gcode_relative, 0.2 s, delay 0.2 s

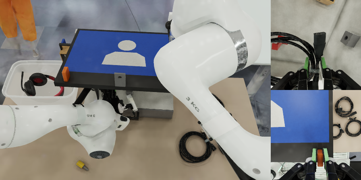R 459 -158 465, 21 0 -98, -3 -100 -1, 14. L 654 68 154, 99 -3 -16, -16 -34 -93, 25. Camera 24 -54 1009, 58 2 -82, 3 -100 0

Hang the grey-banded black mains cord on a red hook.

T1 G91 G1 X0.0 Y0.0 Z0.0 A0.0 B0.0 C0.0 S0.0
T2 G91 G1 X5.5 Y-1.5 Z0.5 A0.0 B0.0 C0.0 S0.0
